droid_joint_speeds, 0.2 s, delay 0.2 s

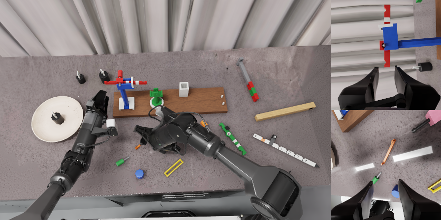R joints 50 100 -88 15 58 63, 255 58 102, 10 44 -89, -33 -83 -45, 42. L joints -9 76 -33 4 -39 91, 396 207 186, 97 -24 0, 2 9 -100, 27. Camera 2 9 852, 45 -1 -89, -3 -100 0

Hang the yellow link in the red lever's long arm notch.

[0.21, -0.08, 0.15, -0.26, 0.20, 0.88, 0.59, 0.00, 0.00, 0.00, 0.00, 0.01, 0.00, 0.73]
